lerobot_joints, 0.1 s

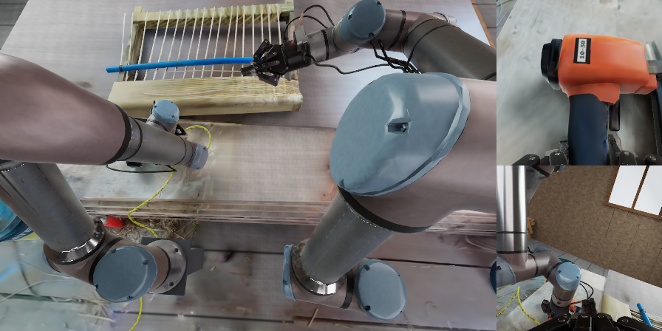R joints 83 -68 92 -60 -23 19, 536 38 372, -20 95 -24, 93 26 27, 0. L joints 74 -62 134 -148 -68 65, 410 404 19, -11 41 -91, 99 15 -6, 43. Camera 75 -2 866, 34 4 -94, 5 -100 -2
{"right_j1.pos": 83.1, "right_j2.pos": -67.7, "right_j3.pos": 91.7, "right_j4.pos": -60.4, "right_j5.pos": -22.6, "right_j6.pos": 18.6, "right_grip.pos": 0, "left_j1.pos": 74.0, "left_j2.pos": -62.0, "left_j3.pos": 133.6, "left_j4.pos": -147.9, "left_j5.pos": -68.3, "left_j6.pos": 64.6, "left_grip.pos": 49}

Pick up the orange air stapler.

{"right_j1.pos": 83.1, "right_j2.pos": -67.7, "right_j3.pos": 91.7, "right_j4.pos": -60.4, "right_j5.pos": -22.6, "right_j6.pos": 18.6, "right_grip.pos": 0, "left_j1.pos": 74.0, "left_j2.pos": -64.4, "left_j3.pos": 133.6, "left_j4.pos": -145.5, "left_j5.pos": -68.3, "left_j6.pos": 64.6, "left_grip.pos": 4}
